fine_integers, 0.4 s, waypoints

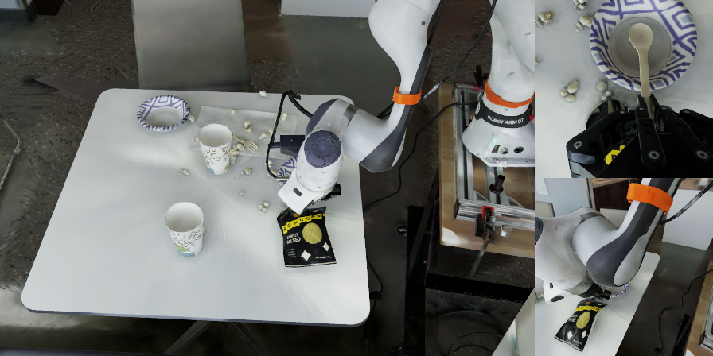R 438 319 51, 8 -40 -91, -98 -21 0, 9. Camera 351 1224 1105, 14 -66 -73, -98 -20 0
43782,31860,5126,22062,-17808,4731,924

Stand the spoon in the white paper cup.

51052,30484,19078,23390,-21283,674,34
